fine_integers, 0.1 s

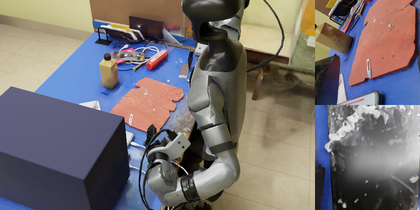R 100 -285 14, 3 39 -92, 100 3 4, 79. L 112 159 85, 36 -92 -14, -58 -11 -81, 56. Camera -111 747 783, 26 -68 -68, -93 -36 0
10032,-28456,1372,-19765,-20467,-4487,7865,11179,15899,8520,10742,-19804,19475,5632

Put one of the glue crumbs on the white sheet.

8793,-28991,1428,-20001,-20143,-3944,7979,11184,15900,8505,10730,-19791,19486,5506
